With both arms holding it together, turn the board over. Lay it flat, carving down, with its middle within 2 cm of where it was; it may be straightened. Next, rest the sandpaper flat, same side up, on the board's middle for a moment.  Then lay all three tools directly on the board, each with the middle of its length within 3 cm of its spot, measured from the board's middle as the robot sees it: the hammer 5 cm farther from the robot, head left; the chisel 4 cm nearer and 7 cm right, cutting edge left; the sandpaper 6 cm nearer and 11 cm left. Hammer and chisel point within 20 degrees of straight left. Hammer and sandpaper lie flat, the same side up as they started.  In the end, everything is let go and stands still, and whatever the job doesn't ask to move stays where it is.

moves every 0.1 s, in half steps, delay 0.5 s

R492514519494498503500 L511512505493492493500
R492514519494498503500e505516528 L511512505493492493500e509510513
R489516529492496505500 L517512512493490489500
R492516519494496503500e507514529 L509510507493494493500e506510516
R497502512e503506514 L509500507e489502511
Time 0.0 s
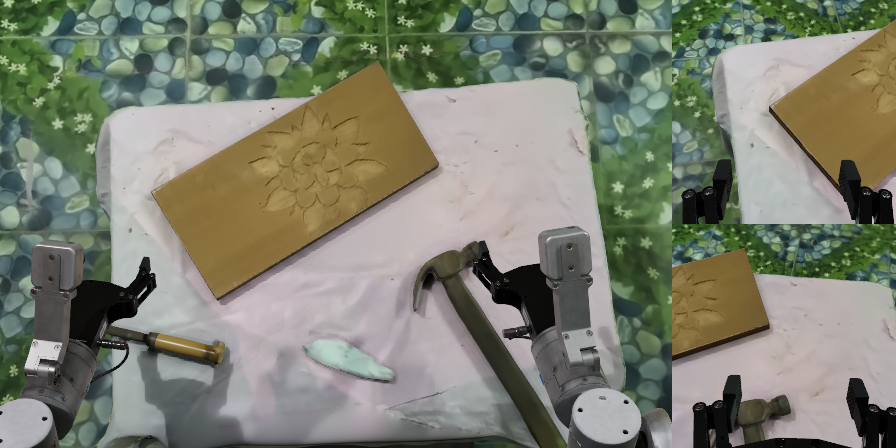C576 R552743305486556582599500517070e566698172 L438750301510560580599498489070e422698171

Re500500502 L500500502e475496507
Re500500502 Le473496507
R486526536489496507500 L517522510487486489500
R486526536489496507500e504522554 L517522510487486489500e525520526
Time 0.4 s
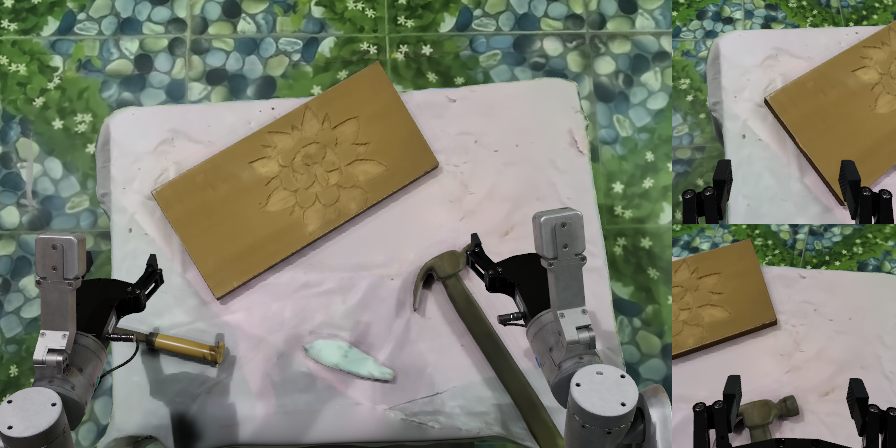C576 R550747308483559579598503518070e567700177 L440752301509564577600492495070e423699173

R496500522e505510526 L515500512499496492500e491504515
Re502500502 L498498502e468494505
Re500500500 Le468494505
R485528534488494505500 L519520510489486489500
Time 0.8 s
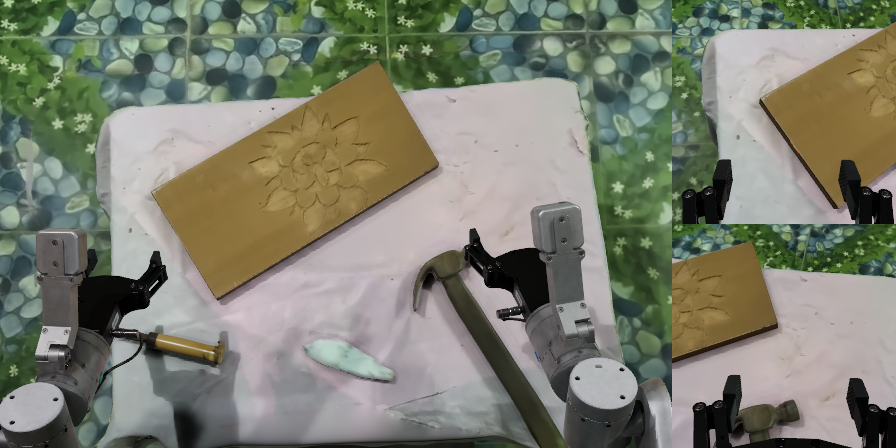C576 R549749310482561577598505519070e567701179 L440754302508566575599490498070e421700175

R485528534488494505500e504516554 L519520510489486489500e523518526
R496500524e501508526 L515502509497496492500e490504517
Re498500502 Le467496509
Re500500500 Le465494508
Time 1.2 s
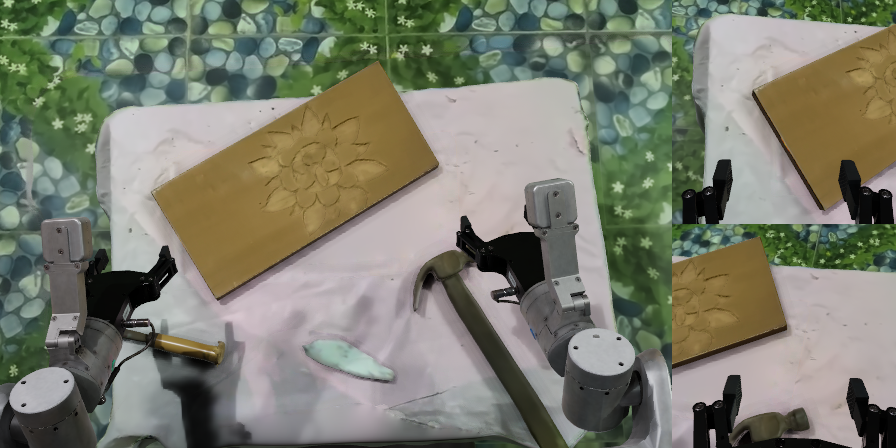C576 R548750314479562575598508521070e568704186 L443755303508567573599485502070e422702178

R484526536489496507500 L517522508487486487500
R484526536489496507500e502512556 L517524508487486487500e523516528
R496500522e501504526 L513502511497494494500e492504517
Re500500502 Le467496509
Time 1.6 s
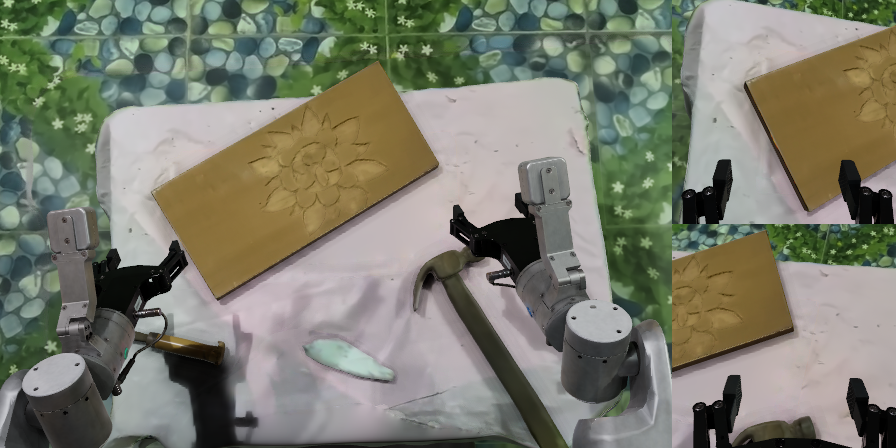C576 R546754318476566572597511523070e568706193 L445757305508571570598480509070e424704181

Re500500502 Le463494508
Re500500502 L498502498e463492508
R486528536488494505500 L517524506487486487500
R486528536488494505500e502506560 L517522508487486487500e519512526
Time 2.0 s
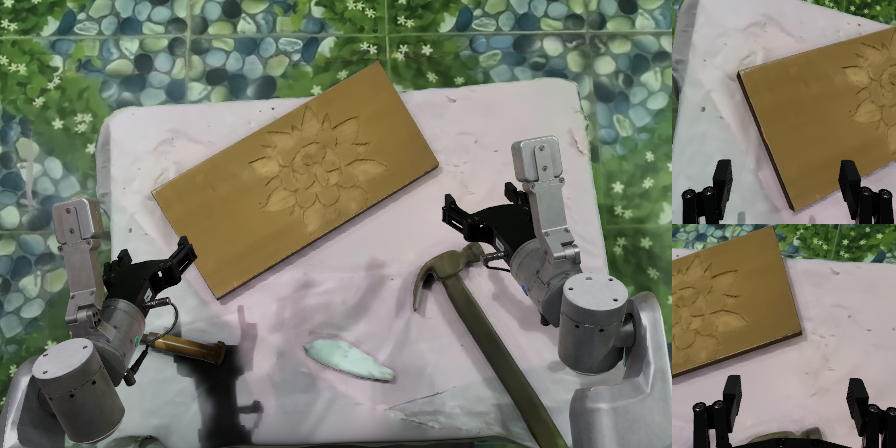C576 R544757322473568568596515524070e568707199 L447760306508574567596475516070e425705185

R496500524e501502528 L513502509497496492500e488502517
R498498504e500500504 Le465494512
Re500500502 L496504496e463492512
R485524534489496507500 L517522508487486487500
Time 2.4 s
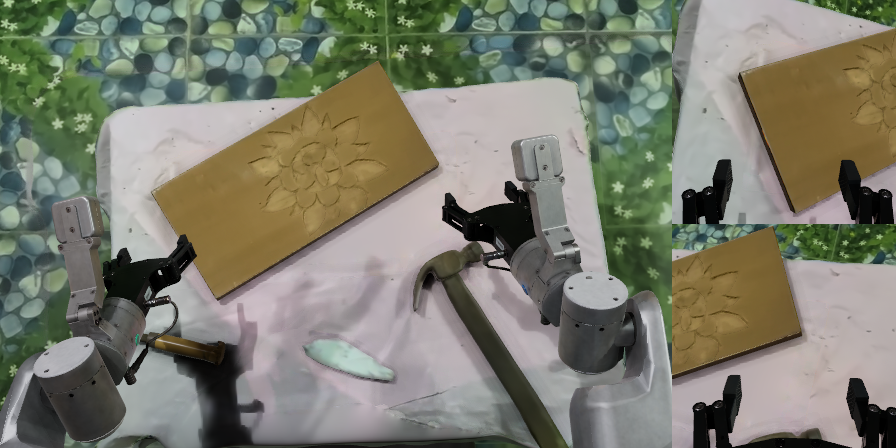C576 R543759323471569566596516524070e568707200 L448761306507575566595475519070e421705187

R485524534489496507500e500500556 L515522507487486487500e513510529
R496500522e501500526 L513502509497494494500e486500520
Re500500504 Le463494514
R485526534488496505500 L517522506487486487500
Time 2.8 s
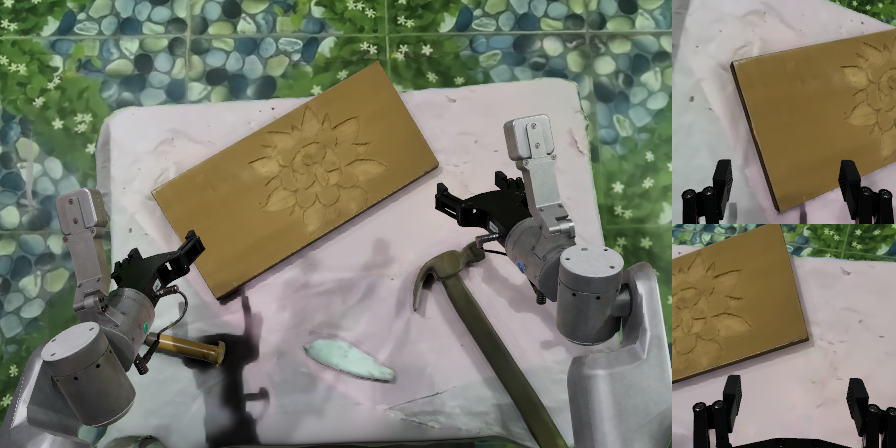C576 R542760327469571564595518525070e568708207 L450762307509577564593471523070e422706190

R485526534488496505500e498494561 L515522507487486487500e511508529
R494500523e501496528 L511504507495496494500e486500520
R490510521494496505500 L504512504491492495500
R494514517494496503500e499494532 L502514502491492495500e490500519
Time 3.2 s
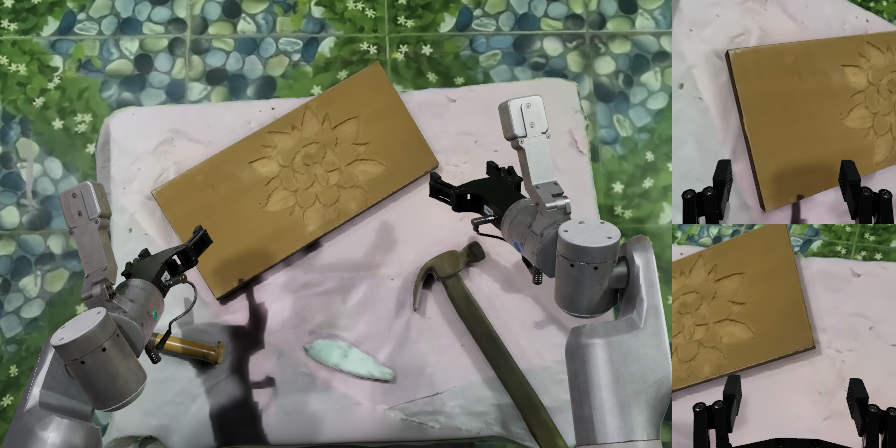C576 R540763331466573559594523526070e568708214 L452765309509579560590467530070e423707194

R493512531494498503500 L515514507491490489500
R492512519494498503500 L504514502491492495500
R493498513 L502506500496496498500
R496498502 L498502496
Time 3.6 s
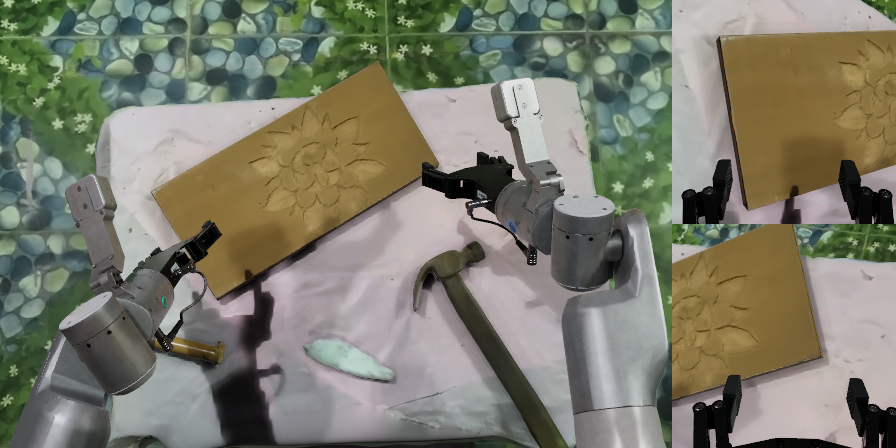C576 R537768335462575554592527527070e568707222 L455767310510582556585464538070e424708198

L497504494
L498504496
L498504496
L496502496
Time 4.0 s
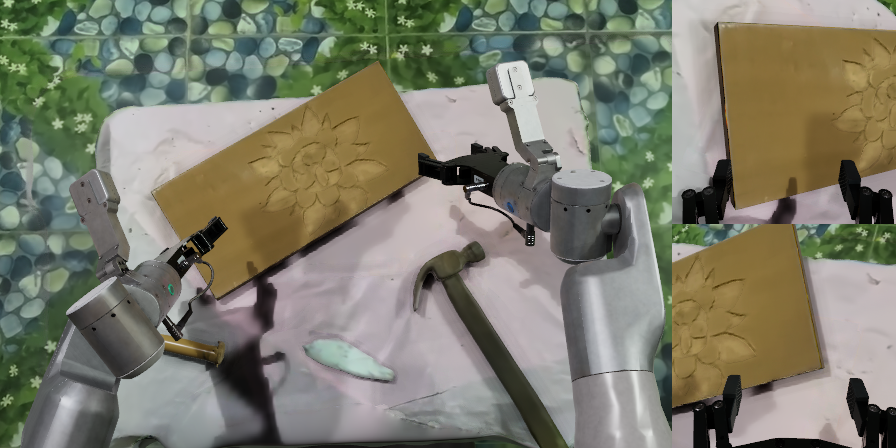C576 R537770339460577550592530527070e568706228 L457770311512584552582462543070e426709201

L498502496
hold
hold
hold
